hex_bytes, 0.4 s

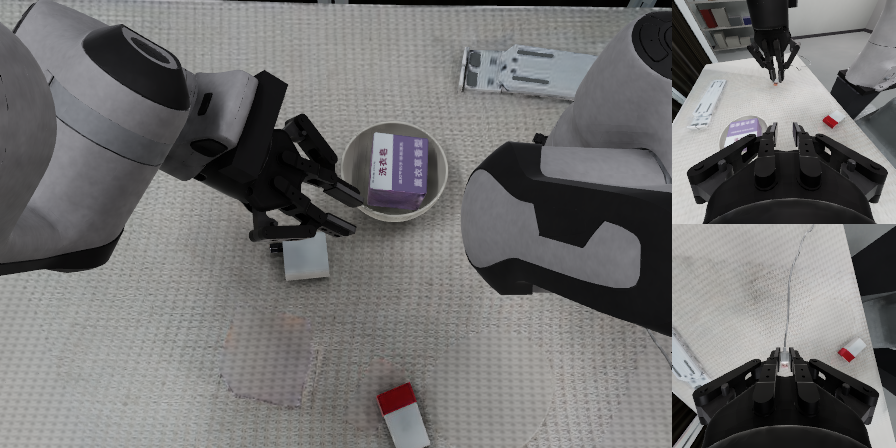R 199 740 286, -6 100 -2, -46 -4 -89, 14. L 4 718 315, 77 61 -19, -26 3 -97, 25. Camera 859, 0 92 38, 100 0 0

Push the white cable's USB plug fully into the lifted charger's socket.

800800800800800800FFF44A8FC6D2A147D85EC1A4
